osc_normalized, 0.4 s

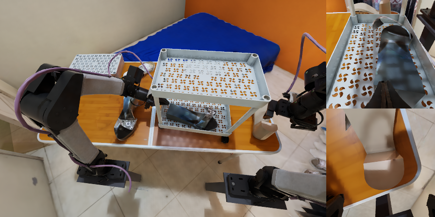R 232 -390 135, 5 -6 -100, -36 -93 4, 89. L 294 58 119, -10 -94 -34, -99 10 3, 0. Camera -28 11 620, 50 10 -86, 11 -99 -5

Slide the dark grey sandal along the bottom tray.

[0.000, 0.000, 0.000, 0.000, 0.000, 0.000, -1.00, 0.054, -0.025, -0.048, -0.004, -0.004, 0.113, 1.00]
